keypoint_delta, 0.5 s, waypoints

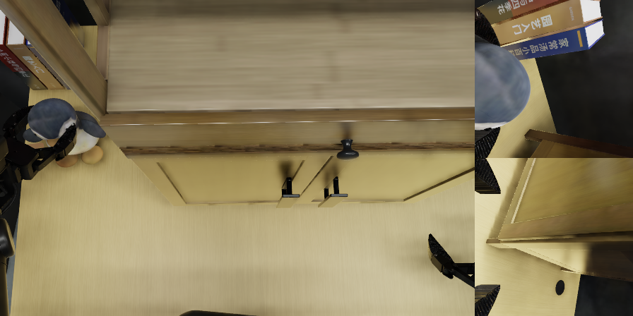R 434 1005 102, -33 58 75, 92 3 38, 105. L -402 1035 340, 37 42 83, 91 0 -41, 90. Camera 1199, 0 97 23, 100 0 0

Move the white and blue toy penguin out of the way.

L500511500513499495486499507
